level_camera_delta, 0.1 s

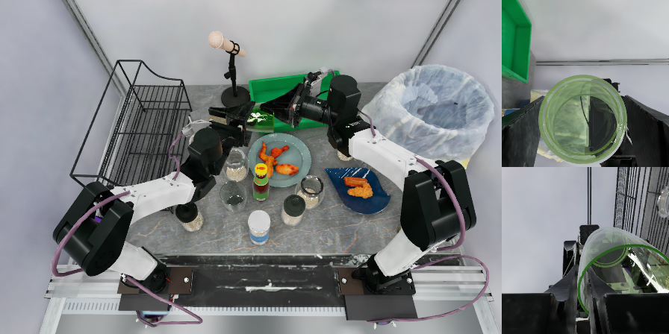R 26 555 501, -89 7 45, 7 100 -1, 7. L -19 593 505, 33 0 94, 0 -100 0, 74. Camera 860, -2 87 50, 100 3 0

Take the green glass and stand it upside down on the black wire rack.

R501496501502501500493 L502499497500502500459
